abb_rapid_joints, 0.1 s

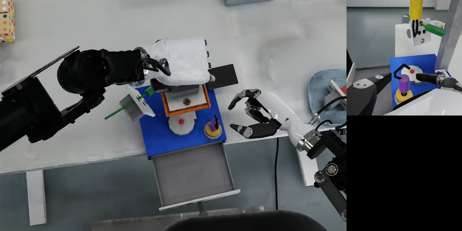R joints 24 -32 31 79 -67 -11 15, 394 -105 153, -2 97 -23, 100 2 0, 33, tips -15 117 192, -16 177 201, -26 128 150, -48 134 144, -69 139 137. L joints -99 25 3 -79 106 -14 -26, 414 -1 303, -19 -5 -98, 19 -98 2, 51, tips 57 120 194, 59 192 202, 60 136 146, 80 139 136, 101 145 128. Camera 95 35 1181, 29 -1 -96, -5 -100 0
T_ROB_R: MoveAbsJ [24.0,-32.2,30.8,78.9,-67.2,-10.6,15.3], vmax, fine, tool0;
T_ROB_R: g_MoveTo 33.2;
T_ROB_R: Set_thumb [-15.1,117.4,192.3];
T_ROB_R: Set_index [-15.8,177.0,200.8];
T_ROB_R: Set_middle [-26.3,127.7,149.8];
T_ROB_R: Set_ring [-47.8,134.2,143.6];
T_ROB_R: Set_little [-68.8,139.5,137.5];
T_ROB_L: MoveAbsJ [-98.9,25.2,3.3,-79.4,106.0,-14.3,-26.4], vmax, fine, tool0;
T_ROB_L: g_MoveTo 51.0;
T_ROB_L: Set_thumb [57.4,119.9,193.6];
T_ROB_L: Set_index [59.4,192.2,201.7];
T_ROB_L: Set_middle [59.8,135.5,146.3];
T_ROB_L: Set_ring [79.8,139.4,136.4];
T_ROB_L: Set_little [100.7,144.7,128.5];

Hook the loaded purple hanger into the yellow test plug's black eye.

T_ROB_R: MoveAbsJ [22.8,-31.8,30.7,78.1,-67.4,-11.7,16.2], vmax, fine, tool0;
T_ROB_R: g_MoveTo 39.0;
T_ROB_R: Set_thumb [-15.1,117.9,192.3];
T_ROB_R: Set_index [-15.8,176.6,200.8];
T_ROB_L: MoveAbsJ [-98.8,24.9,3.9,-79.4,106.1,-14.8,-26.9], vmax, fine, tool0;
T_ROB_L: g_MoveTo 34.3;
T_ROB_L: Set_thumb [57.4,119.5,193.6];
T_ROB_L: Set_index [59.5,191.9,201.7];
